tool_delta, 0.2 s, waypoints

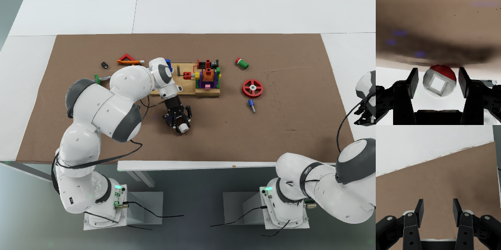R 710 907 446, 1 100 0, -29 1 -96, 47. L -43 1034 459, 35 54 -76, 88 8 47, 59. Camera 1049, -2 91 42, 100 2 0

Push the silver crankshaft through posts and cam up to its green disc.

R500500500 L492503502499499503499
